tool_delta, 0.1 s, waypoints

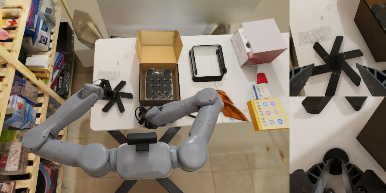R -36 1288 331, -34 90 28, 63 0 78, 18. L -248 1128 448, 17 88 45, 94 0 -35, 82. Camera 1314, -1 94 34, 100 2 0

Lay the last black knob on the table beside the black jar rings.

R499500500501499500482 L500500499500500501501
